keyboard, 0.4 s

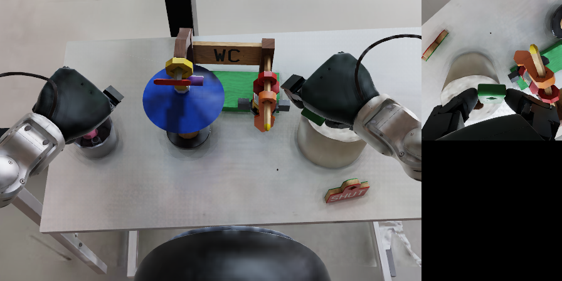R 139 613 364, -2 96 27, -83 -16 53, 34, tips -15 65 132, -16 108 130, -50 44 61. L -203 605 341, -11 98 14, 73 -1 68, 38, tips 29 62 122, 32 108 128, 53 42 46. Camera 766, -3 89 46, 100 3 0

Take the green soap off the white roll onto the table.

R> a12 f2 s39 k12 e4 j9 x34 L> z6
